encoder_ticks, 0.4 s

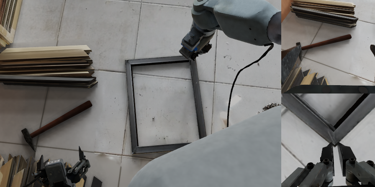R joints -7 58 -72 47 -8 7 -47, 486 -319 30, 0 0 -100, 89 45 0, 9. L joints 114 -75 -30 -122 -9 15 0, 299 209 235, 80 -13 -58, -16 -99 0, 101. Camera 94 57 1204, 27 -11 -96, -39 -92 0
1966,2705,1228,2577,1960,2123,1511,9,3349,1194,1706,655,1946,2218,2051,101

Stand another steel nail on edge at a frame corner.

1962,2707,1228,2574,1959,2127,1515,2,3349,1194,1706,655,1946,2218,2051,101
